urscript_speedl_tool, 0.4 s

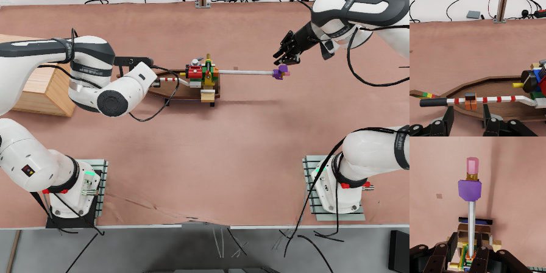R 277 773 631, -53 85 2, -1 2 -100, 30. L -220 777 544, 2 71 71, 100 -1 -3, 44. Camera 1027, 0 93 37, 100 0 0

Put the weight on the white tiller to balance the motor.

speedl(in_tool([0.000, 0.000, 0.000, 0.00, 0.00, 0.00]), a=5) # right
rq_move(166) # right
speedl(in_tool([-0.001, -0.001, 0.000, 0.00, 0.00, 0.00]), a=5) # left
rq_move(128) # left
